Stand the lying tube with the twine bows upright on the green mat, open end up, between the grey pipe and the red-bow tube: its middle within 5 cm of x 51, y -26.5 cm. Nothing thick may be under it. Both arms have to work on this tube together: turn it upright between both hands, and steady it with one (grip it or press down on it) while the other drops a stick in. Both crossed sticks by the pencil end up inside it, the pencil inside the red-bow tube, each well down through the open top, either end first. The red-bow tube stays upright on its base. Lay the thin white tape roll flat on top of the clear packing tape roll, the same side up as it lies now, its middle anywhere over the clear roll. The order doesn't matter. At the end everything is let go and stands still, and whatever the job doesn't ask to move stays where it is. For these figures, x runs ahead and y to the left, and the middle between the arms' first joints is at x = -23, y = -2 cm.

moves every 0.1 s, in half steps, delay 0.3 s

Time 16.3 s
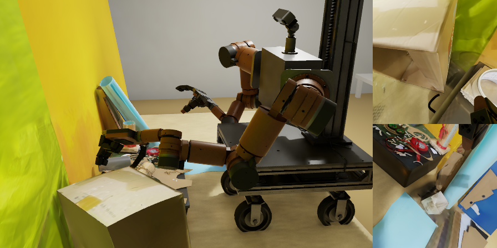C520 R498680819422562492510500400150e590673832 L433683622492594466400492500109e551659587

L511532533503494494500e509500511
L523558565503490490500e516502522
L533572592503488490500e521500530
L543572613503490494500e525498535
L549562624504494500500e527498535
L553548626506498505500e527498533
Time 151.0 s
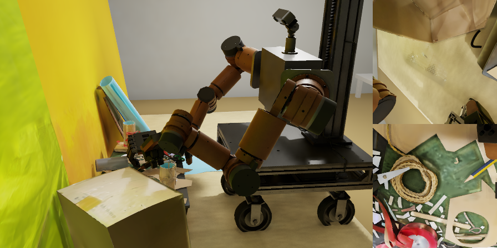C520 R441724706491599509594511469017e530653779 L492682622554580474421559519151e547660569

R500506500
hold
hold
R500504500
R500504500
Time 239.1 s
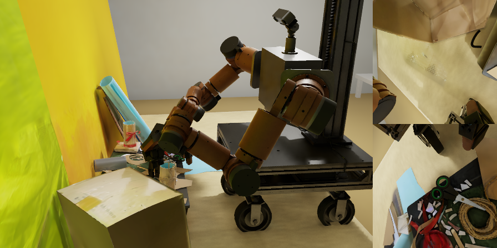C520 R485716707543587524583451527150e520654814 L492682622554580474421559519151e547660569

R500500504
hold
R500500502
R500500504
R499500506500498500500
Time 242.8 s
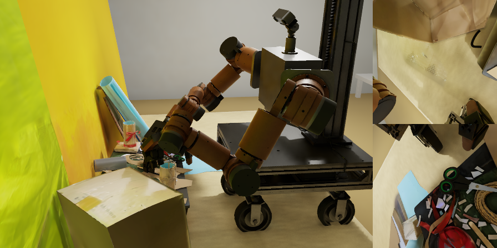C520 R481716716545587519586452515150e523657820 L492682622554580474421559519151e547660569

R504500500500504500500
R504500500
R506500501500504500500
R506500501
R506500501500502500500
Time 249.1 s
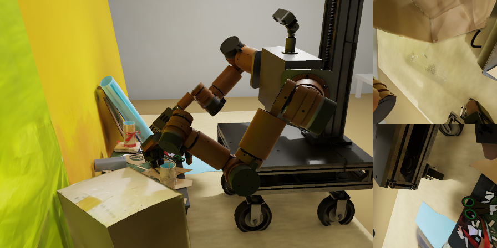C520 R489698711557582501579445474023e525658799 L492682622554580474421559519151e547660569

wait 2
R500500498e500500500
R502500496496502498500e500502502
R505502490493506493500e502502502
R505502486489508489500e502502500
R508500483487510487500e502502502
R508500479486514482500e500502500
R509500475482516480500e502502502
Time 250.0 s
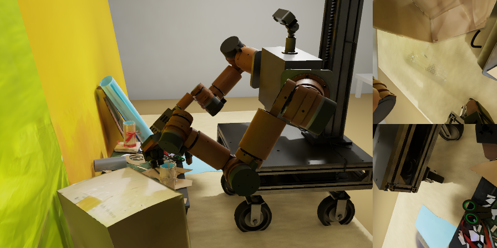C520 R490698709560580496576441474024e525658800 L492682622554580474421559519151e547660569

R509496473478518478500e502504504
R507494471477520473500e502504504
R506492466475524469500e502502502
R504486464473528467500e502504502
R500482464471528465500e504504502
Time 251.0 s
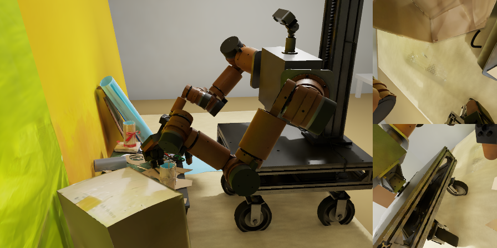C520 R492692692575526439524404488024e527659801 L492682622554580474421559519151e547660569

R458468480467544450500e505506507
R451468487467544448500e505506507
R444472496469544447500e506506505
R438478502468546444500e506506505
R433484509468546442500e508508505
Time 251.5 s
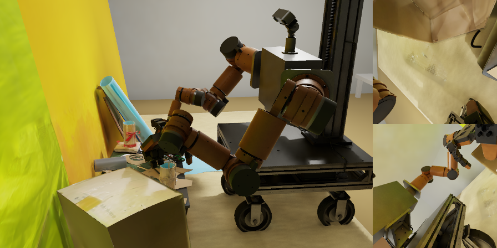C520 R483683685543473414479404520024e528661803 L492682622554580474421559519151e547660569

R428492519470546441500e506506505
R427500525470548439500e506506505
R432510531470546439500e508508505
R436520538471546435500e508508505
R439528542471544435500e508506505
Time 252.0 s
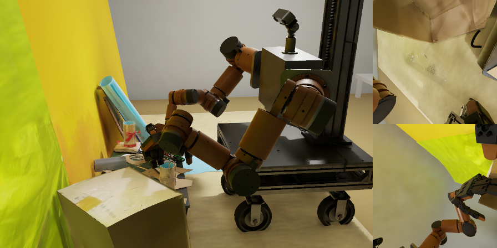C520 R464678687478440423452438562024e529663804 L492682622554580474421559519151e547660569

R445536543470544437500e508508505
R453546545473544433500e508508505
R465550545473540433500e508506503
R474554541471538435500e508508505
R484558539471538433500e508506505
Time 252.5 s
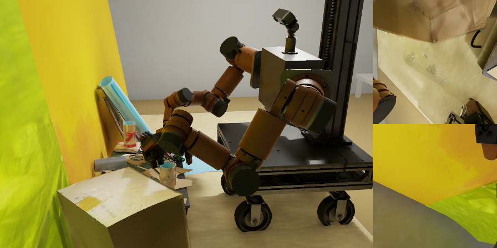C520 R447686698416459464465490593024e531665805 L492682622554580474421559519151e547660569

R492558535473536433500e508506503
R501552530474532439500e508506503
R507550525472530439500e508506503
R514548520472528439500e506506503
R519544514474528441500e506506503
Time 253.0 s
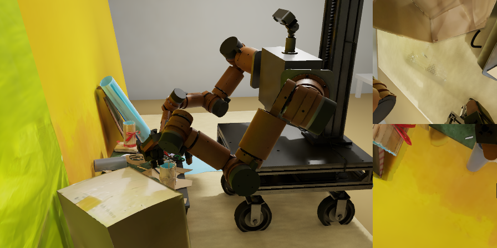C520 R442701709402518503508527596024e533666806 L492682622554580474421559519151e547660569

R521538510476526445500e508506503
R523530506475522449500e506506503
R524524502475520451500e506504503
R522520500477518453500e506504501
R520514500478516460500e506504501
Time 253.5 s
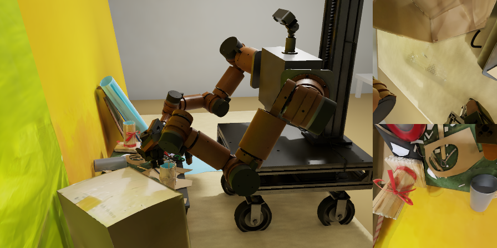C520 R447713713430570514550533580024e535668807 L492682622554580474421559519151e547660569

R520510498482514464500e506504503
R518508498483512466500e504504502
R515504495485512472500e504502500
R511502495486510478500e504502500
R510502497490506483500e502502500
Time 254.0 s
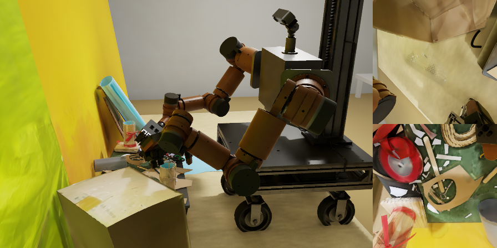C520 R453717713466594505573523564024e536669807 L492682622554580474421559519151e547660569

R506502499493504487500e502500500
R502500498497502494500e500500500
R502500500e500500500
hold
hold
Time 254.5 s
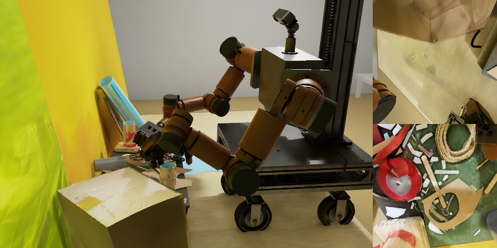C520 R455717713483598497581516557024e537669808 L492682622554580474421559519151e547660569

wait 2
R498504498
R494508497
R494508495
R496506496498498498500
R498506498
R498506500
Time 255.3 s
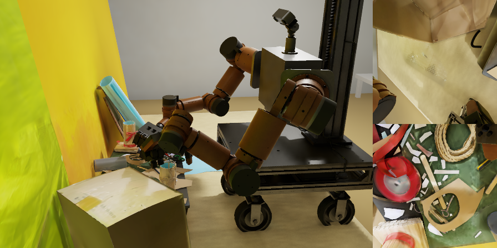C520 R455718712483599497581515557024e536669807 L492682622554580474421559519151e547660569

R500508500
R500508500
R498506500
R498504500
R500504498
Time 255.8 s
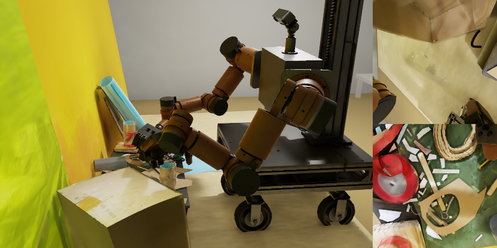C520 R454720712484599497580515557024e535668806 L492682622554580474421559519151e547660569

R500504498e493496509
R500504500e493496509
R500506502
R500504500
R500504500
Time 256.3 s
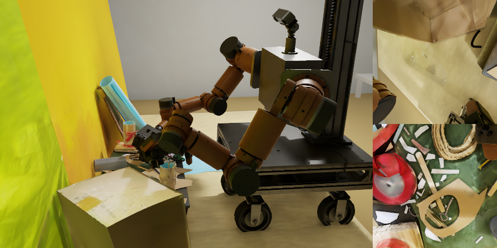C520 R454721712484599496580515557024e534667806 L492682622554580474421559519151e547660569

R498504500
R498504498
hold
R500502500
R500504500
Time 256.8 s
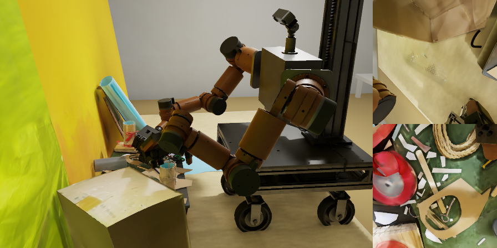C520 R454723712484599497580515557024e533667806 L492682622554580474421559519151e547660569

hold
hold
hold
hold
R500502500
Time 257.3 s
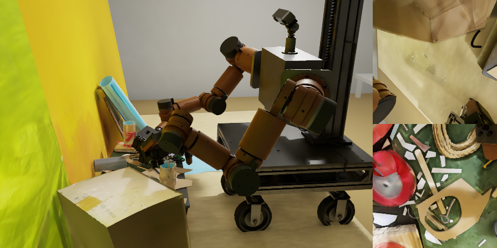C520 R454723712484599496580515557024e533667805 L492682622554580474421559519151e547660569

R500504502502500500500
R502506502
R502506500
R500504500
R498504500
hold
R500504500
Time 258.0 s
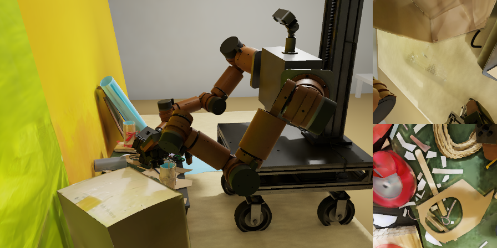C520 R454724712484599497580515558024e533667805 L492682622554580474421559519151e547660569

R500506500
hold
hold
R500502500
hold
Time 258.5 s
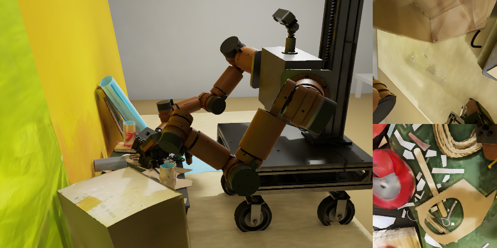C520 R454725712484599497580515558024e532667804 L492682622554580474421559519151e547660569

R500504500
hold
R500502500
R500500500
hold
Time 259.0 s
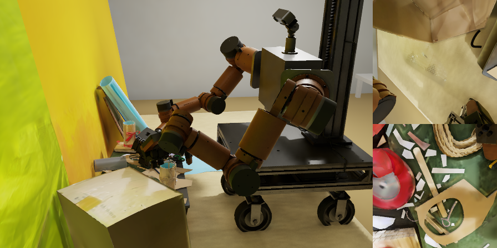C520 R454726712484599497580515558024e532666804 L492682622554580474421559519151e547660569

hold
hold
R500502500502500496500
R500504500505500492500
hold
hold
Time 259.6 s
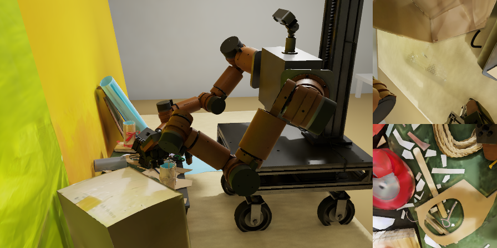C520 R454726712485599498581514558024e532666804 L492682622554580474421559519151e547660569

R500502500500500500488
R500502500500500500488
hold
hold
hold
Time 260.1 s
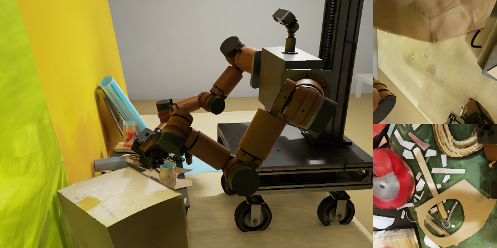C520 R454727712486599499581512558013e531666804 L492682622554580474421559519151e547660569

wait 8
R500496500
R500494500
R500492500
R500490500
R500496502
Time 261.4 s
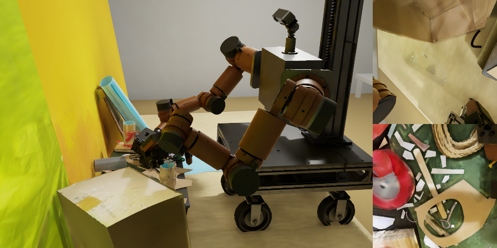C520 R454726712487599499581511558012e531666804 L492682622554580474421559519151e547660569

hold
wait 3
R496492498502498502500e498498500
R488468497503492512500e494496501
R476438498503482528500e490494503
R468412501506476539500e484490500
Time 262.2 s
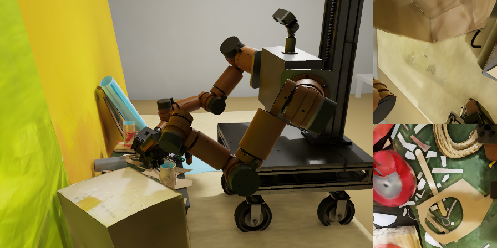C520 R454725712487599499581511558012e531666805 L492682622554580474421559519151e547660569

R461392506511474547500e482488502
R458382518518470558500e477486504
R454376533524470563500e476482503
R449372549527474565500e474480503
R445374567532480564500e474480503
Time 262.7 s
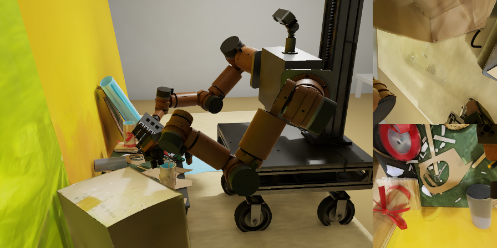C520 R446703713454589501559530575012e527663805 L492682622554580474421559519151e547660569

R443374585538486562500e474478503
R443376601540494560500e474478503
R448380613541500554500e476480503
R456386618537506548500e477478504
R463394619532510542500e479482504
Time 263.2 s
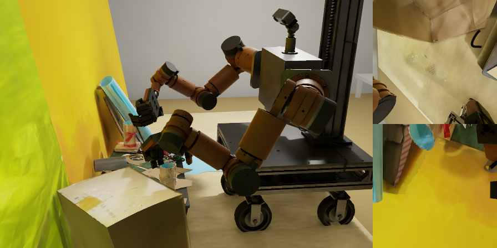C520 R432670731411545509523527594012e520658806 L492682622554580474421559519151e547660569

R476410610529514531500e481482504
R486426595522514524500e486486503
R493444572514510518500e490490501
R496468542509508509500e494492501
R499488514e498498502
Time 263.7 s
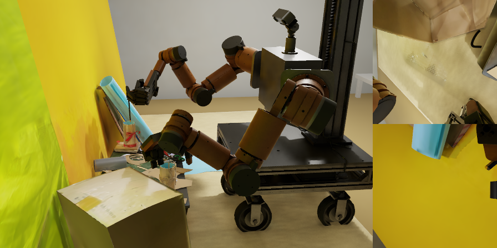C520 R423643762403503524524504597012e515653807 L492682622554580474421559519151e547660569

hold
hold
hold
hold
hold
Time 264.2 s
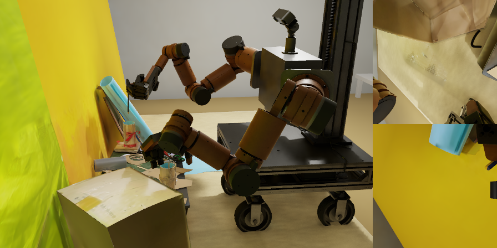C520 R422637769404495528528500596012e514652807 L492682622554580474421559519151e547660569

hold
R500512500
R498524498
R500528498
R500530498498498500500
R500530498e516516520
R500518498e508508521
R500518500
R500524498
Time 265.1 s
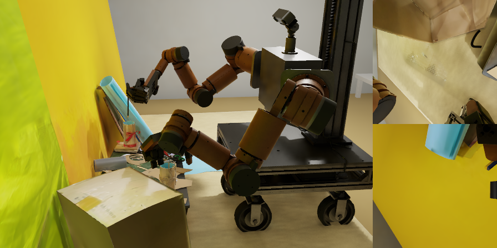C520 R422643769404495528528501596012e517655808 L492682622554580474421559519151e547660569

R500530498
R500530498
R500530498
R500528498
R500524498
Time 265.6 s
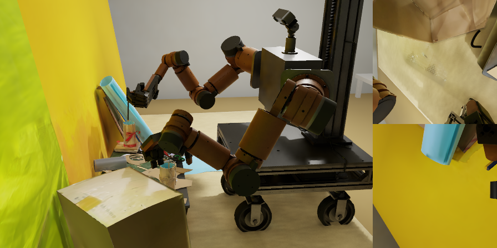C520 R422649768404495528528501596012e521659811 L492682622554580474421559519151e547660569

R500526498
R500528498
R500530498
R500528498
R500526496
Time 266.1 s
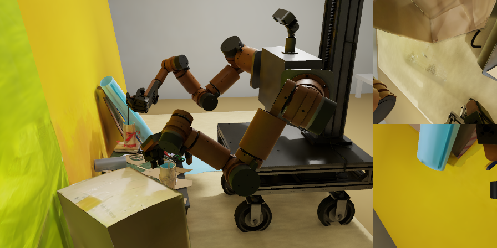C520 R422656768404495528528501596012e524662811 L492682622554580474421559519151e547660569

R500524498
R500518498
R500516498
R500516498
R500516500
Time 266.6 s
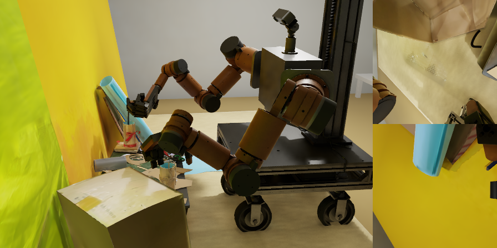C520 R421663767404495528528501596012e528664811 L492682622554580474421559519151e547660569

R500514500
R500514498
R500514498
R500512500
R500510500
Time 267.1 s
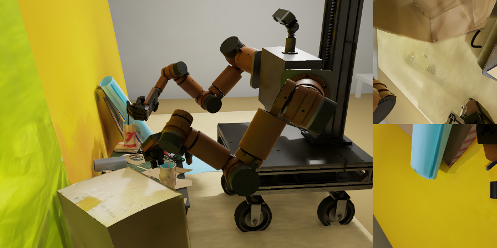C520 R421666767404495528528501596012e529665812 L492682622554580474421559519151e547660569

R500508498
R500508498
R500508500
R502506500
R502506500
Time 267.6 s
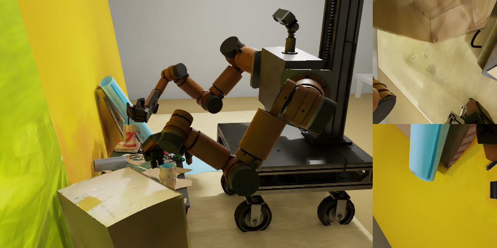C520 R421669767404495528528501596012e531666811 L492682622554580474421559519151e547660569

R500506500
R500506500
R500504498
R500504498
R500506500
